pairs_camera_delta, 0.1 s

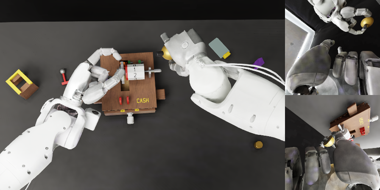R 83 -121 913, -5 -8 100, 18 98 9, 44, tips -53 -66 197, -49 -120 197, -23 -75 100, -5 -78 94, 15 -85 83. L -55 -73 792, 96 -28 -7, -23 -89 40, 25, tips -41 81 195, -40 114 195, -17 77 102, 2 78 96, 21 80 84. Camera 1026, 0 -23 -97

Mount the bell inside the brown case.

R: position x=-31 y=+21 z=-37 rotation rx=-6.9 ry=-13.2 rz=+7.3 grip=-44 thumb thumb_x=+0 thumb_y=+0 thumb_z=+0 | L: position x=+0 y=+0 z=+0 grip=-1 middle middle_x=+0 middle_y=+0 middle_z=+0 little little_x=+0 little_y=+0 little_z=+0
